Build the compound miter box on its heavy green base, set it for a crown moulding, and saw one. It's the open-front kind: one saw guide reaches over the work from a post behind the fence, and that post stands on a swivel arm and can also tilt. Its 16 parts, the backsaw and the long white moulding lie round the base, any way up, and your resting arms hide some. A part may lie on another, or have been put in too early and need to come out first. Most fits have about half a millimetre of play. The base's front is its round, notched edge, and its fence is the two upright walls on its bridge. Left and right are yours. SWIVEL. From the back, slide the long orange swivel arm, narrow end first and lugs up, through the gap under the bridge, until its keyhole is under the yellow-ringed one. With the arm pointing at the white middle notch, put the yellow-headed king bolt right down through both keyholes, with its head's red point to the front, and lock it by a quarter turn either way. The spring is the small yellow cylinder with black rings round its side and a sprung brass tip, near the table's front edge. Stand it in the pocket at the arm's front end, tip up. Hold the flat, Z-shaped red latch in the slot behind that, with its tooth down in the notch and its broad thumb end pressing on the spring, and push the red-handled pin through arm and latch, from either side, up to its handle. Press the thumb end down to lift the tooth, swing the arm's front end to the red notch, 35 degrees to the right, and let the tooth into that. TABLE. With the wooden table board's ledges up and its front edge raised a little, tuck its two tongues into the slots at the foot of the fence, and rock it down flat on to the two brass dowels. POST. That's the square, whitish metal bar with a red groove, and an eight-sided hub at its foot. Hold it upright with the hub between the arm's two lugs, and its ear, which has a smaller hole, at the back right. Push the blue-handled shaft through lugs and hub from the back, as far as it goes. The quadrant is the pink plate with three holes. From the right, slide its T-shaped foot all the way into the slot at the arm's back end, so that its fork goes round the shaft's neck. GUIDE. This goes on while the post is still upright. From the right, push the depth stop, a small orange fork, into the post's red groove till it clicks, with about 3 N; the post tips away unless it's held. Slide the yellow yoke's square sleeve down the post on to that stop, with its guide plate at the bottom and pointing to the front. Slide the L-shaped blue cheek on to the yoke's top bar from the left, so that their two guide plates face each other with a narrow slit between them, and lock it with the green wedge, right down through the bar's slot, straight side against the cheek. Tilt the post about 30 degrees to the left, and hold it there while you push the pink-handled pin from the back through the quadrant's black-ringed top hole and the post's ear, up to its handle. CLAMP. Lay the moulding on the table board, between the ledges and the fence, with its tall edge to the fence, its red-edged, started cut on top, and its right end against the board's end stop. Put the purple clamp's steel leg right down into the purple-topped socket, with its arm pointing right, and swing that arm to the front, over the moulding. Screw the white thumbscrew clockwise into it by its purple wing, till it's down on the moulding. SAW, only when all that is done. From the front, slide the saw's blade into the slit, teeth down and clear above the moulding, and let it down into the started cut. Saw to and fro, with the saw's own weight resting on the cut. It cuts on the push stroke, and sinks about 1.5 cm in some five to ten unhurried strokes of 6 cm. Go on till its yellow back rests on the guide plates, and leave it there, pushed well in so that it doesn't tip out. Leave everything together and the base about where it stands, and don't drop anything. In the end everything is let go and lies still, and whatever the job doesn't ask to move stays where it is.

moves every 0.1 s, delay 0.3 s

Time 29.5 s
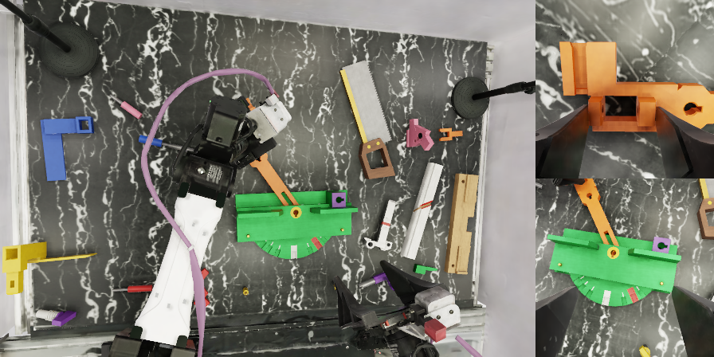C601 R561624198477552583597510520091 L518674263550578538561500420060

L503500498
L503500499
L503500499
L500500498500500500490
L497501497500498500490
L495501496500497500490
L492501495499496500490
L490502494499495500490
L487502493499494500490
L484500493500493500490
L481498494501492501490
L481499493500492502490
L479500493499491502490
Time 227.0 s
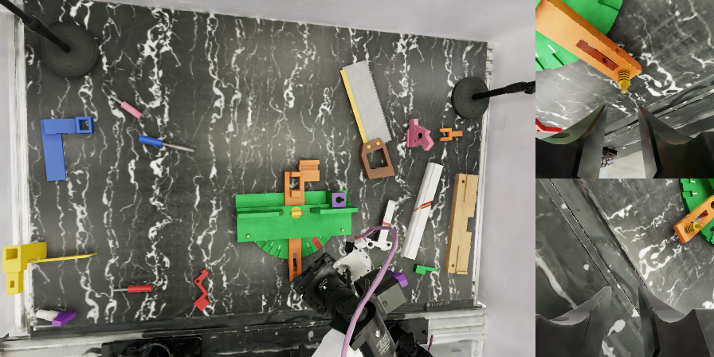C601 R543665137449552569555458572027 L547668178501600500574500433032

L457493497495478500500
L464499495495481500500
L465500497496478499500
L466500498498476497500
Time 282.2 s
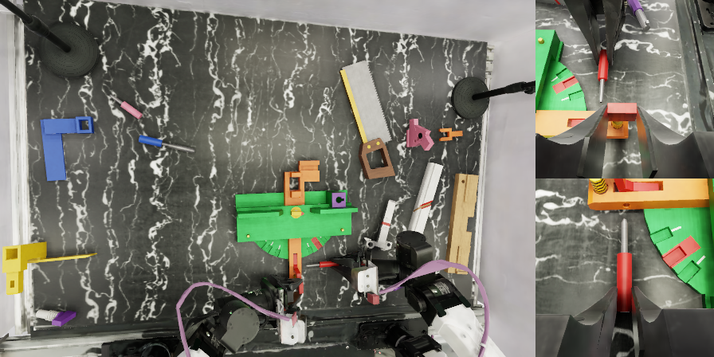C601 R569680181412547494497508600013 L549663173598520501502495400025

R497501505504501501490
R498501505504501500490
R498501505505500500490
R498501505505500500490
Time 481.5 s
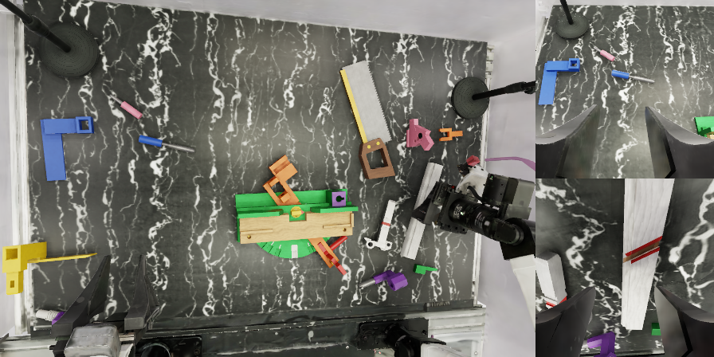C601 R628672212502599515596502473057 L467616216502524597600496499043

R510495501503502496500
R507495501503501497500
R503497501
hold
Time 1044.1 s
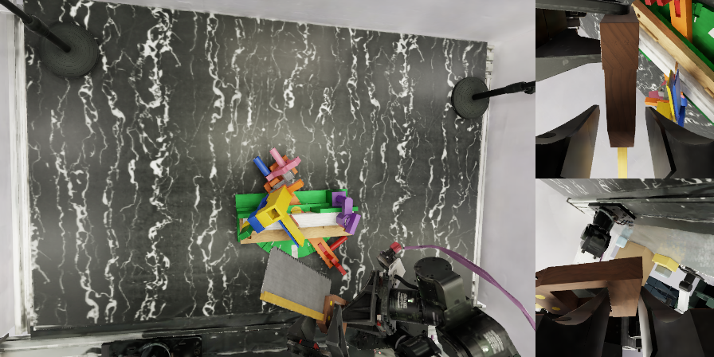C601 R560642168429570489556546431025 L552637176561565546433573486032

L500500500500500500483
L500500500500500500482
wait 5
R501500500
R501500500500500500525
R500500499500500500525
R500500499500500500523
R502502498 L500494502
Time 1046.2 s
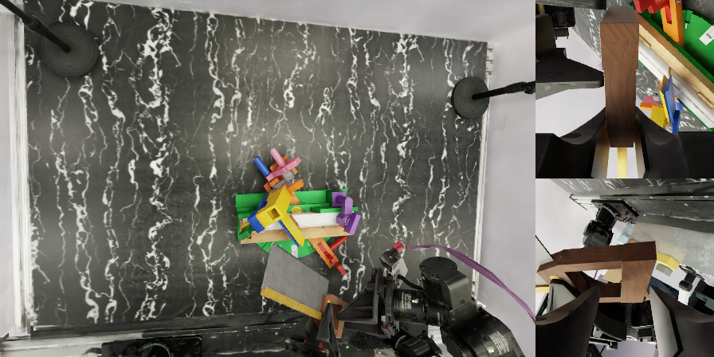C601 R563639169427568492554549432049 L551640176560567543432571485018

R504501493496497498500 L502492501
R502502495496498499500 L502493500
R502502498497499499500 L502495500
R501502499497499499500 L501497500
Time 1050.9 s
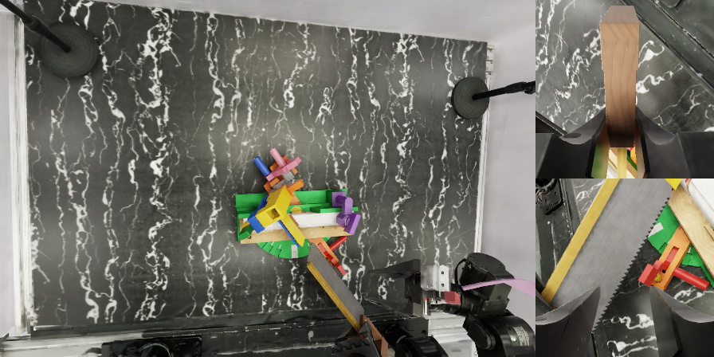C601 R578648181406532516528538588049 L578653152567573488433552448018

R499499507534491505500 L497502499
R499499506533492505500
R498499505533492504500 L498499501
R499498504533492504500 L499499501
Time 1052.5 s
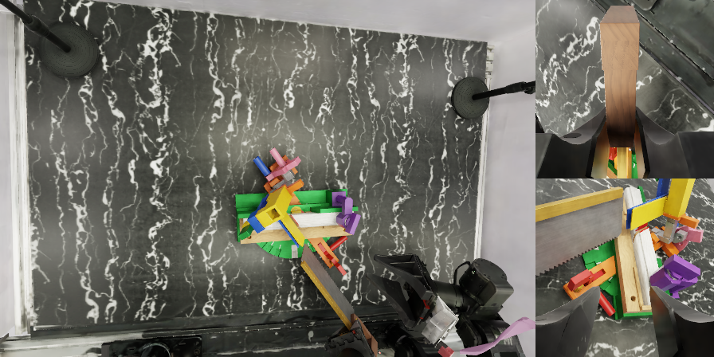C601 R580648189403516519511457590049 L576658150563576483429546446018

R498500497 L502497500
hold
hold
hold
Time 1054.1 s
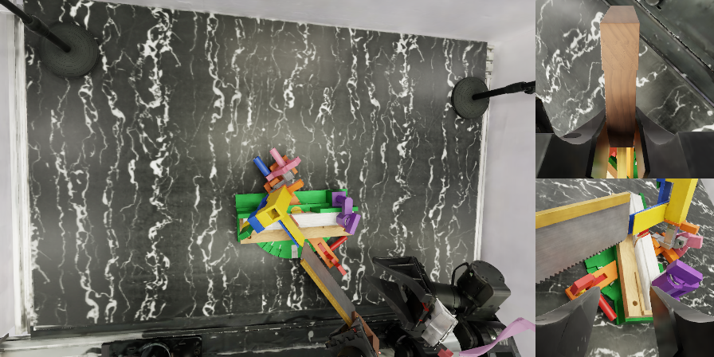C601 R579648188402513517510457590049 L576657152564576485431547446018

L497501500
L497501499
L497501499
L497501498
L497500498
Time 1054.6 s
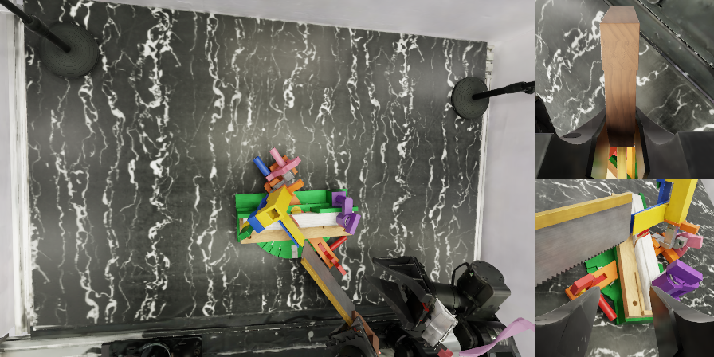C601 R579648188402513517510457590049 L576657153564576485430548446018

L498499498
L499497499
L500497499
L501498500
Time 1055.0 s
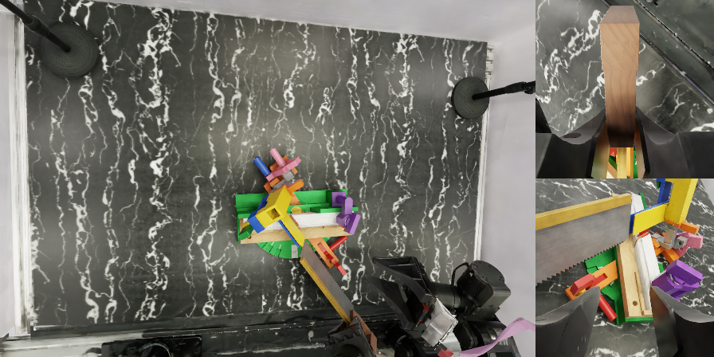C601 R579648188402513517510457590049 L576658153563576484430547447018

hold
hold
hold
L500500502
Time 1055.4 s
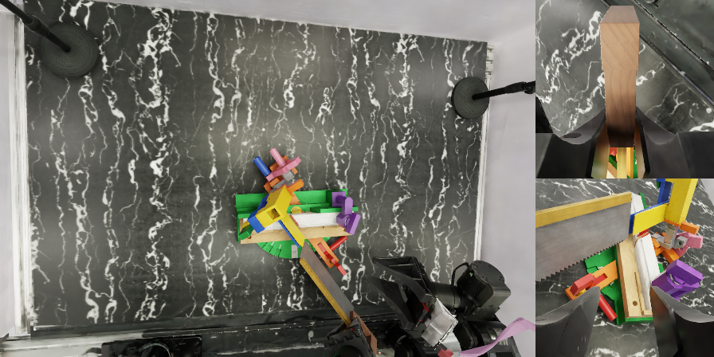C601 R579648188402513517510457590049 L575657152563576484430547447018

L499500504500500499490
L498500506
L497500506
L496500506
L496499505
L496499505
L496499506
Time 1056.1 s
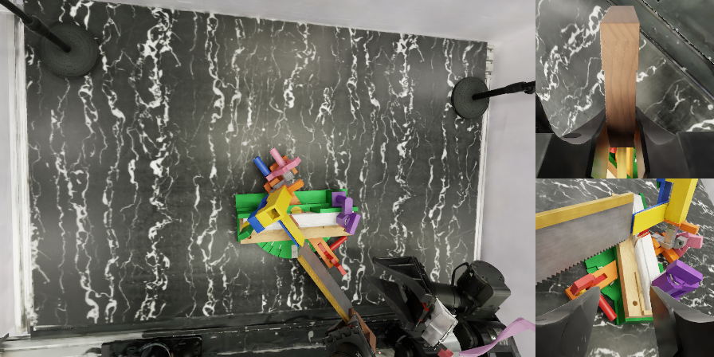C601 R579648188402513517510457590049 L575657154563576484430547446018

L497500504
L498500502
hold
hold
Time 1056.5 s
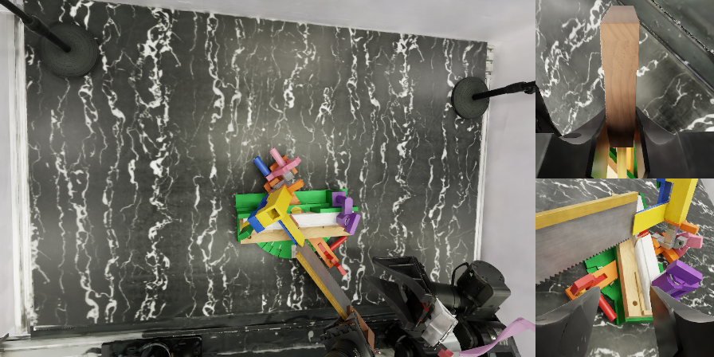C601 R579648188402513517510457590049 L573657156564575484431548446018

hold
L496500502
L491499506
L488500511
L487499514501500500490
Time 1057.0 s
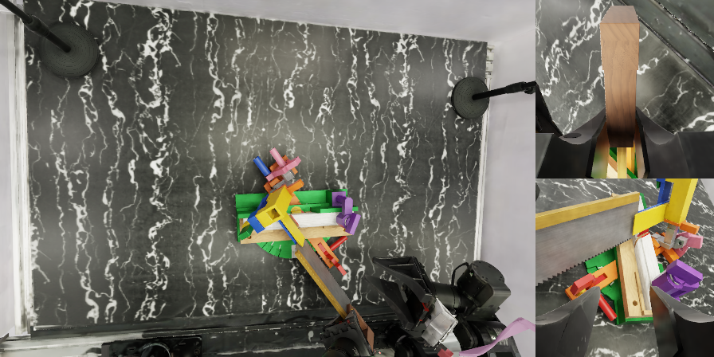C601 R579648188402513517510457590049 L573657157564575484430548446018

L487501515
L486503513
L486504513
L486503513
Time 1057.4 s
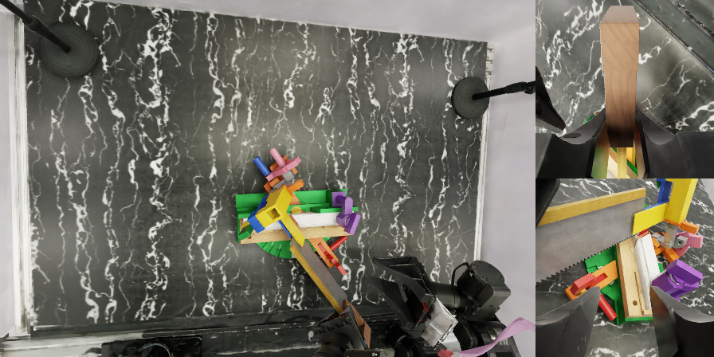C601 R579648188402513518510457590049 L570656161565575485432549446018

L489504511
L491505509
L493506506
L494507505
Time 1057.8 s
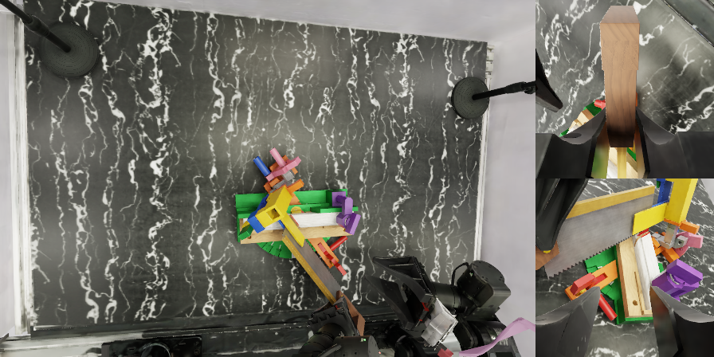C601 R579648188402513518510457590049 L566656167565575486432549446018

L495506504
L496506504
L496506504
L496507504
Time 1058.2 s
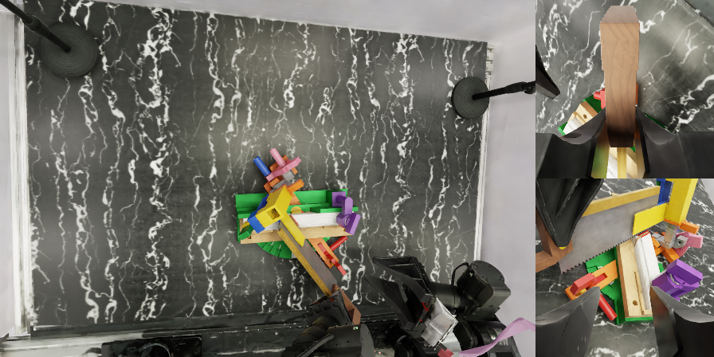C601 R579648188402513518510457590049 L564657170565575486432549446018

L497507502
L498506500
L499506498
L500505498
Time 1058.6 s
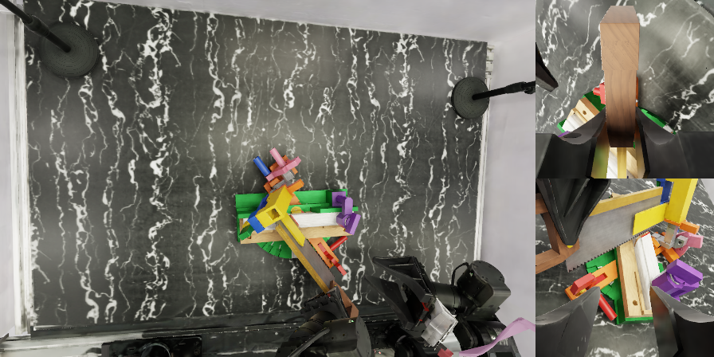C601 R579648188402513518510457590049 L563657171565575486432549446018

L500505498
L500505498
L500505498
L500505499
L500505499
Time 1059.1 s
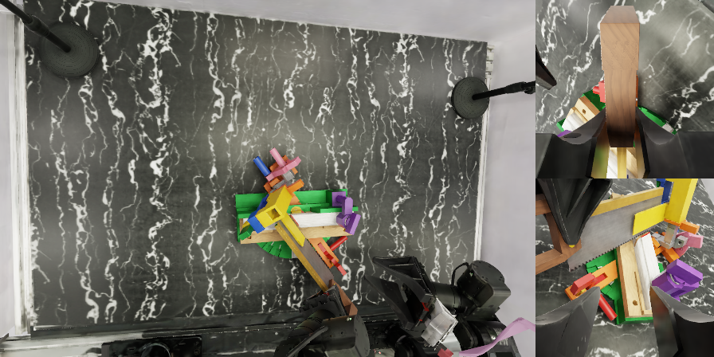C601 R579648188402513518510457590049 L563658171565575485431549447018

L500505499
L500505500
L500504500
L500504500
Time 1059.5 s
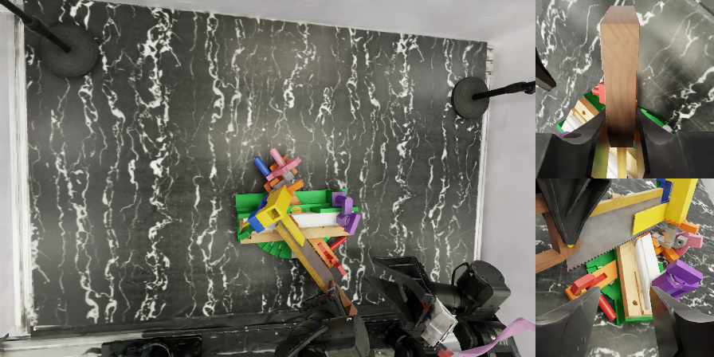C601 R579648188402513518510457590049 L563658171565575485431549447018

L500504500
L500502500
L500502500
L500502500
L500502500
L500502500
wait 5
L496501505
L493501510
L493501510
L491501512
L490500512499499502490
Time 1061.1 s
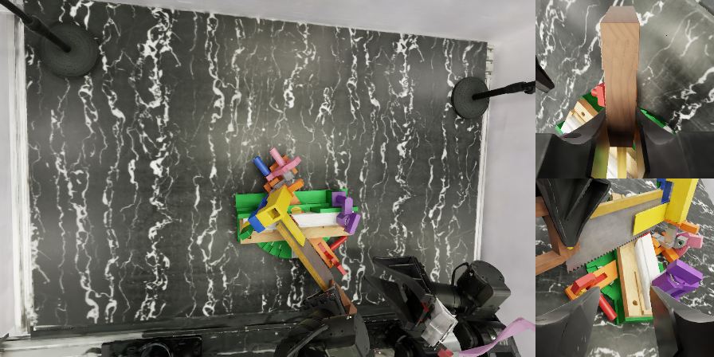C601 R579648188402513518510457590049 L563658171565575484431549447018

L490500511
L491500508
L490499507
L490499507
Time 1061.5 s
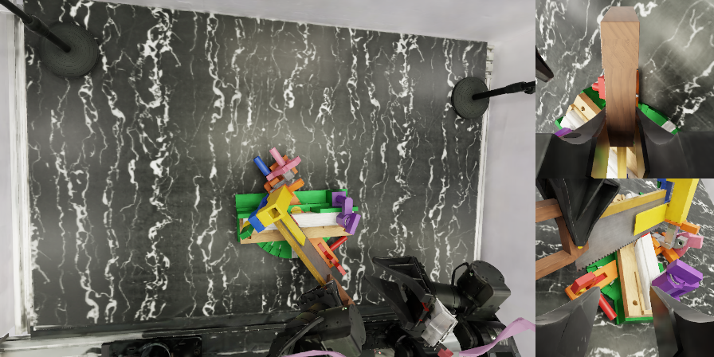C601 R579648188402513518510457590049 L562659175565574485431549447018

L489499508
L489499510
L491499507
L493498504
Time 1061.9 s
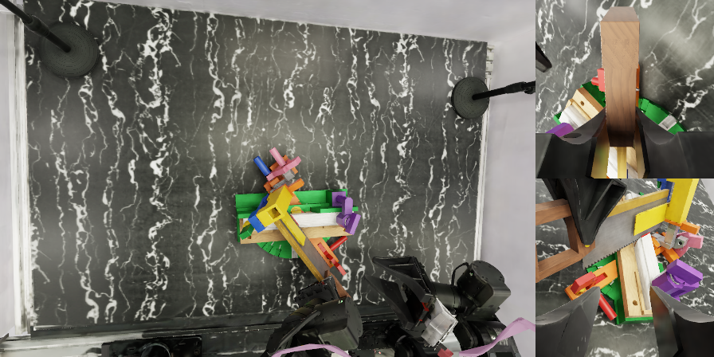C601 R579648188402513518510457590049 L561659177565574485431549446018

L494498501
L495498501
L495498501
L495498501
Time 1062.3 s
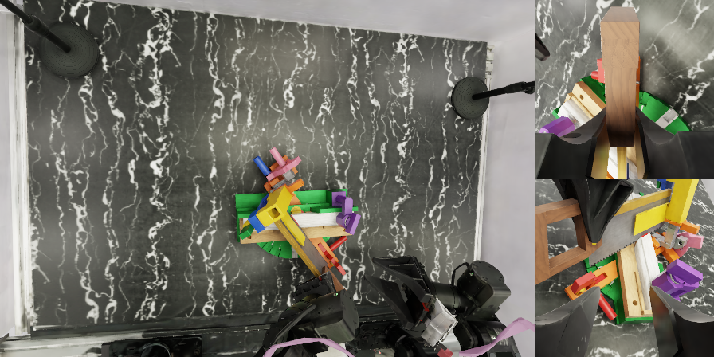C601 R579648188402513518510457590049 L560659179565575485431549446018

L496498501
L497498500
L499498499
L500498499
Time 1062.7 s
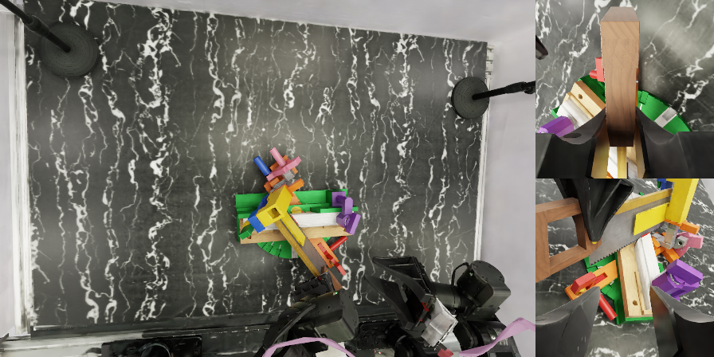C601 R579648188402513518510457590049 L559659179564575484430548447018

L500498499
L500498499
L500498499
L500498499
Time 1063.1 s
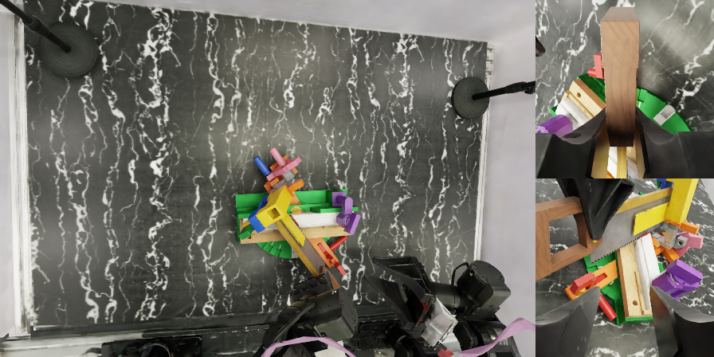C601 R579648188402513518510457590049 L559659179563576484430548447018

L500498499
L500498499
L500498500
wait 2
L494498507
L488499515
L483499522
L479501526
L479502526
L480504523500503500490
L489505512500504500490
L498506502500504500490
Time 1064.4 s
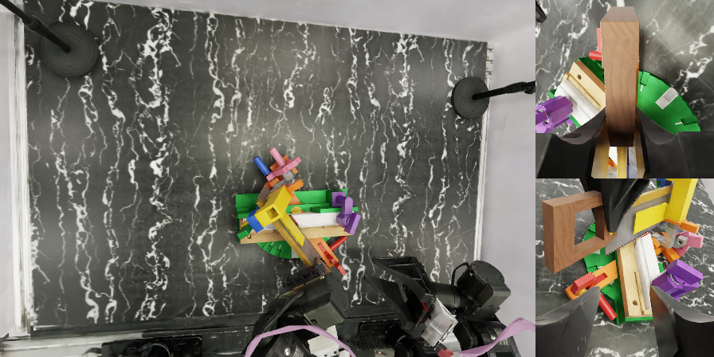C601 R579648188402513518510457590049 L553658187564575486432548445018

L511505486500504500490
L518505476499504500490
L524505469499503500490
L526505467
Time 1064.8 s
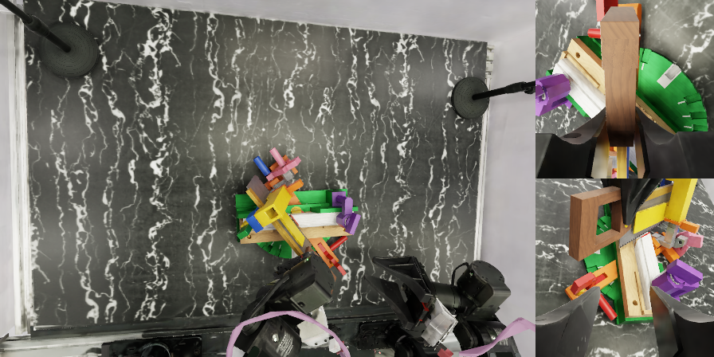C601 R579648188402513518510457590049 L550658191564575486432548445018

L515506482
L505506496
L493506512
L487506519
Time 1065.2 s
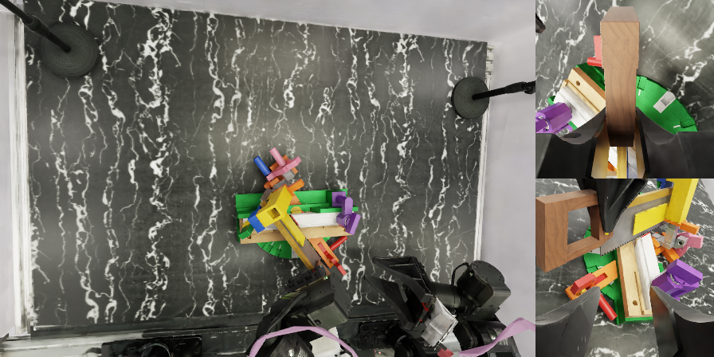C601 R579648188402513518510457590049 L557658181563575482429546446018

L482506525
L479507527
L484507520502503500490
L489507513501504500490
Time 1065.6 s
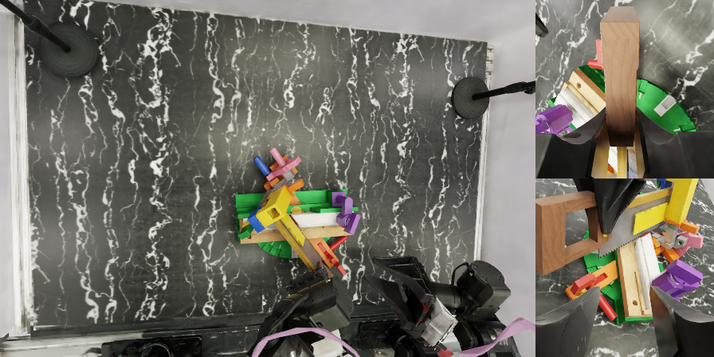C601 R579648188402513518510457590049 L555658185564575484431547444018

L502506498500504500490
L512506485500504500490
L520505475500503500490
L525505469
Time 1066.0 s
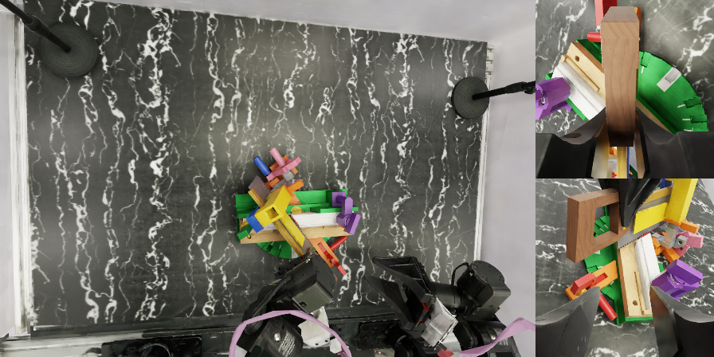C601 R579648188402513518510457590049 L551658190564575485431548445018

L522505473
L515505482
L502505499
L493506510
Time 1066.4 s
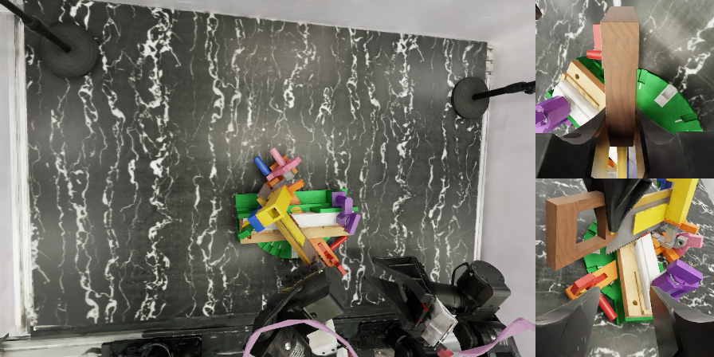C601 R579648188402513518510457590049 L556659183563576482429546446018

L492505510
L489506514
L487506515
L488506513501503499490
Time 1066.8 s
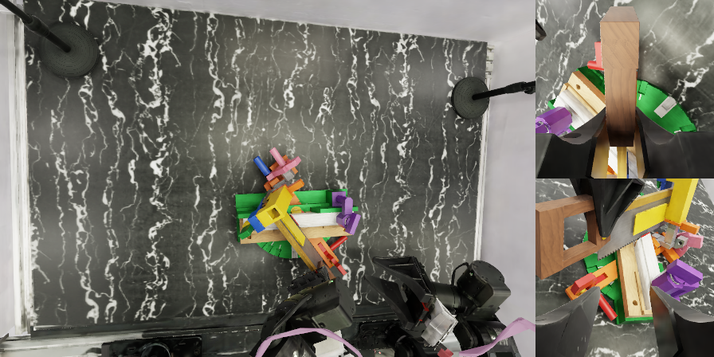C601 R579648188402513518510457590049 L557658183563576483431546445018

L491506509501503499490
L494506507501504499490
L495506506501503500490
L495506507501503500490
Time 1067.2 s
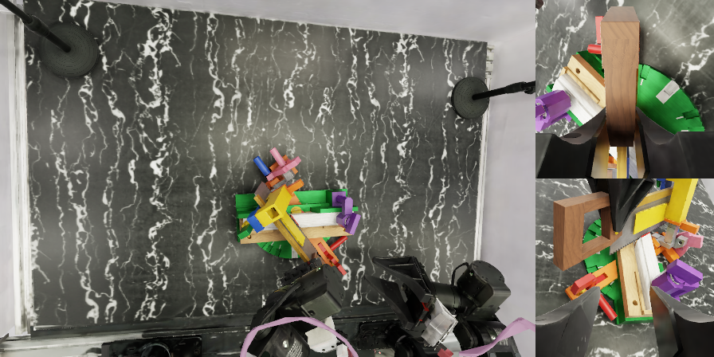C601 R579648188402513518510457590049 L553659188564575485431547444018

L494506509
L494506510
L494506510
L496506507
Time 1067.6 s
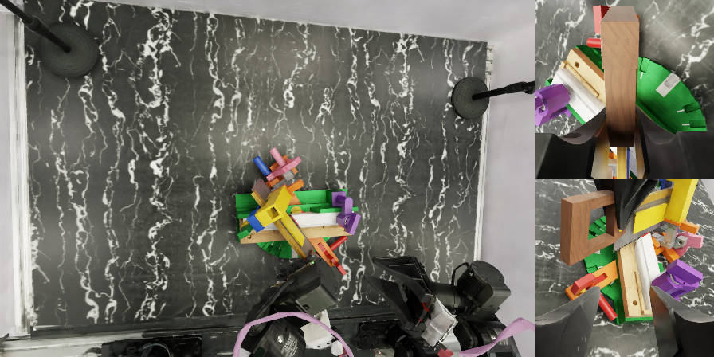C601 R579648188402513518510457590049 L552659189564575484431547445018

L498506505
L499506503
L500506502
L500506502
